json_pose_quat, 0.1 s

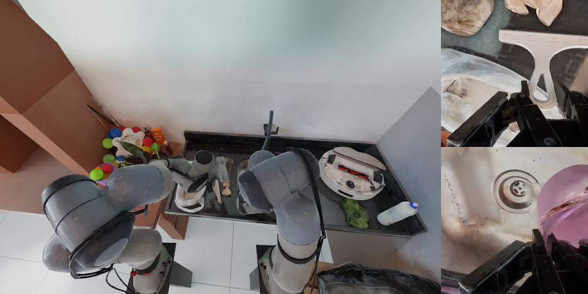R 401 -259 22, 39 -14 -91, -6 98 -17, 9. L 348 44 130, 15 3 -99, -96 -25 -15, 35. Camera -126 -64 1058, 63 4 -78, 3 -100 -3
{"right": {"position": [0.401, -0.259, 0.022], "rotation": [0.198, -0.048, 0.976, -0.079], "gripper": 0.009}, "left": {"position": [0.348, 0.044, 0.130], "rotation": [0.058, -0.789, 0.609, -0.052], "gripper": 0.035}}

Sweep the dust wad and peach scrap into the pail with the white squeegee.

{"right": {"position": [0.401, -0.256, 0.023], "rotation": [0.196, -0.045, 0.976, -0.080], "gripper": 0.000}, "left": {"position": [0.363, 0.006, 0.121], "rotation": [0.022, -0.775, 0.628, -0.071], "gripper": 0.000}}
